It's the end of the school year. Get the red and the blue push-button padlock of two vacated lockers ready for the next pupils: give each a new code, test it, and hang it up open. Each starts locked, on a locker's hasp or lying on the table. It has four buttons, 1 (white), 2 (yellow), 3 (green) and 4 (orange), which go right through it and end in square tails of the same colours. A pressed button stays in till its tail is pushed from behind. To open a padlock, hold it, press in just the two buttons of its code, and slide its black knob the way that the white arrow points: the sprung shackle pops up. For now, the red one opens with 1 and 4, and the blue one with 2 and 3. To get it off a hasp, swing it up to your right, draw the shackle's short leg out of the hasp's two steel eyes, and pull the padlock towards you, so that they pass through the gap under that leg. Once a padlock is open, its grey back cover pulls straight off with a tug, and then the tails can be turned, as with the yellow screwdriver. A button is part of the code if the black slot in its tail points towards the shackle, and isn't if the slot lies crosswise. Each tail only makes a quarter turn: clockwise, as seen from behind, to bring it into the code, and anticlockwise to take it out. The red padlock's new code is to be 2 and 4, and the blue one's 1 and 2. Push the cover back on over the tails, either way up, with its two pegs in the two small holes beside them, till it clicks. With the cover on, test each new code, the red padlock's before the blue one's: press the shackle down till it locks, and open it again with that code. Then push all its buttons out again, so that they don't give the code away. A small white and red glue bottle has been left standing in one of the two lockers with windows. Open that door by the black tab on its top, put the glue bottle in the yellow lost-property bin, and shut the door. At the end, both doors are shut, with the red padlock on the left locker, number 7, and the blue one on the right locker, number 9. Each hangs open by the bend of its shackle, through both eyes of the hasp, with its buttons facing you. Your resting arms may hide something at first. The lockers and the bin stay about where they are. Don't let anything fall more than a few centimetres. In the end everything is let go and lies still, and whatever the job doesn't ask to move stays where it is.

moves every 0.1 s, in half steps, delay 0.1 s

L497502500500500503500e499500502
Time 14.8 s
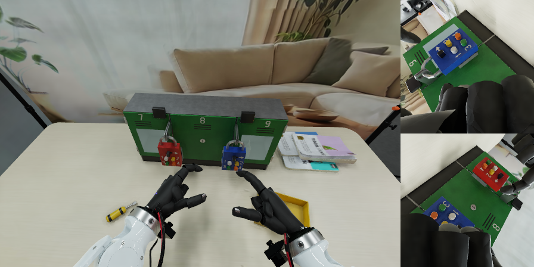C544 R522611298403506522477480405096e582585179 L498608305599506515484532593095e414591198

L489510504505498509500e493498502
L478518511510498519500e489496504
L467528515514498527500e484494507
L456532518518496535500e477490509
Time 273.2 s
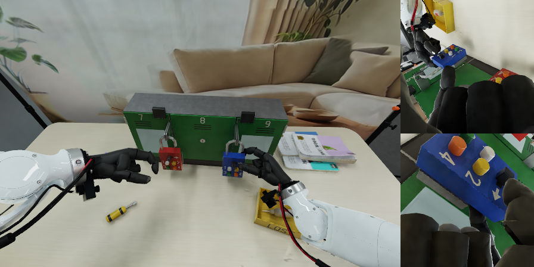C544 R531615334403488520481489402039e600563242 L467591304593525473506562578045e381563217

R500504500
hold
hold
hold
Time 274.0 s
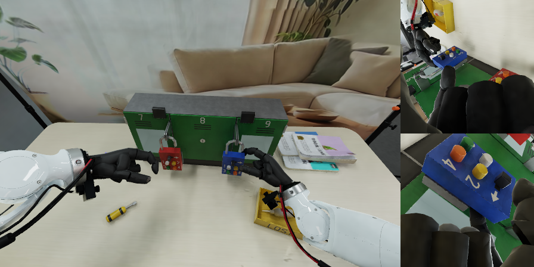C544 R534616333402491519482489402045e602562241 L467591304593525473506562578045e381563217

R548482470497498482500
R543474458497498485500
R536468450497498487500
R527470455498498490500
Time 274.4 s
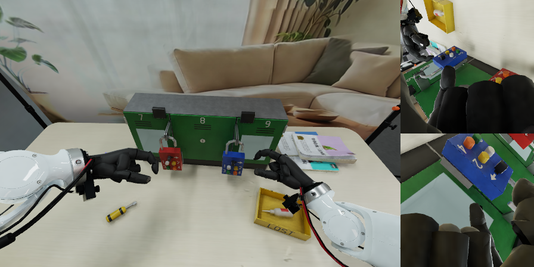C544 R543612326402504519481490402045e611553234 L467591304593525473506562578045e381563217

R521474463498498493500
R515478466498498493500
R513482472
R509486476500500497500
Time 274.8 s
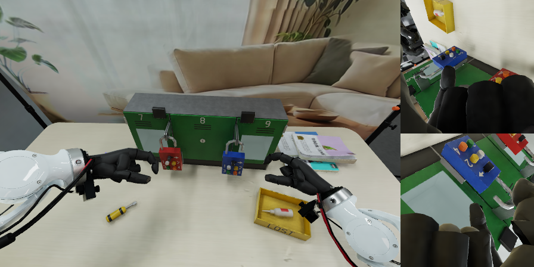C544 R547608319402510518481489402045e616546228 L467591304593525473506562578045e381563217

R508490481
R507492485500500497500
R506492487
R506492487497498497500
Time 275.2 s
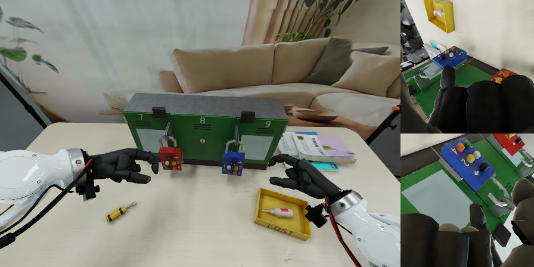C544 R549605316402512518481490402045e619543224 L467591304593525473506562578045e381563217

R506492487
R507492488500500497500
R504496493
R501498496
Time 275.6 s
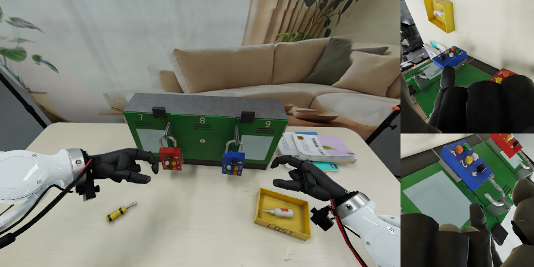C544 R550604313402514517482489402045e620540222 L467591304593525473506562578045e381563217

hold
hold
hold
hold
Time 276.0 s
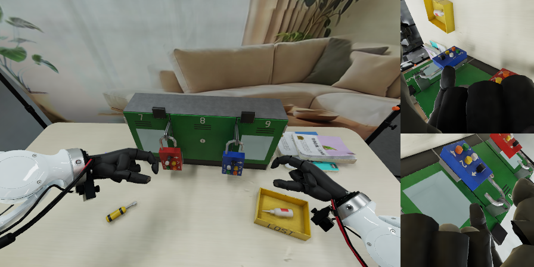C544 R550604313402514517482489402045e620540222 L467591304593525473506562578045e381563217

hold
hold
hold
hold
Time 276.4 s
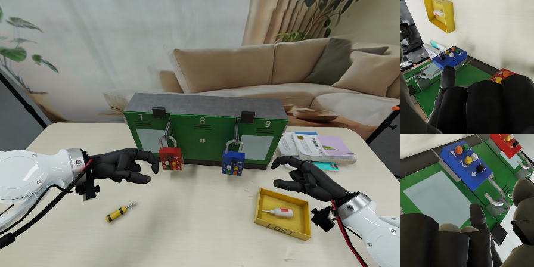C544 R550604313402514517482489402045e620540222 L467591304593525473506562578045e381563217

hold
hold
hold
hold
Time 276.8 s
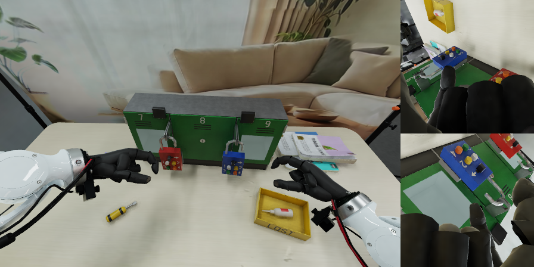C544 R550604313402514517482489402045e620540222 L467591304593525473506562578045e381563217

done
